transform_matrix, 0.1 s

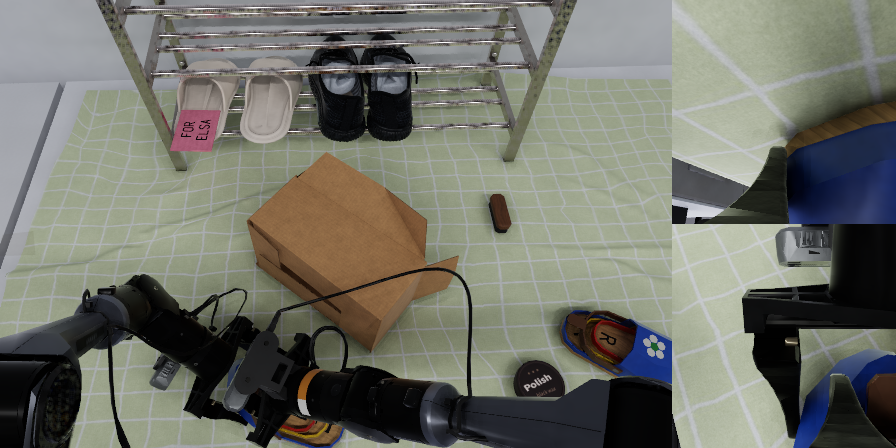R 206 163 78, 30 68 -66, 91 -41 -1, 37. L 210 165 22, -27 -56 -78, 90 -43 -1, 82. Camera 6 50 777, 54 -2 -84, -3 -100 0
right matrix: 0.276 0.912 0.303 0.206 0.604 -0.410 0.683 0.163 0.747 -0.006 -0.665 0.078; gripper: 0.037
left matrix: 0.330 0.904 -0.273 0.210 0.708 -0.428 -0.562 0.165 -0.624 -0.008 -0.781 0.022; gripper: 0.082

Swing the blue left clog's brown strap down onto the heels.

right matrix: 0.275 0.912 0.306 0.208 0.600 -0.411 0.686 0.164 0.752 -0.005 -0.660 0.078; gripper: 0.028
left matrix: 0.329 0.904 -0.272 0.210 0.708 -0.427 -0.562 0.165 -0.625 -0.008 -0.781 0.022; gripper: 0.043
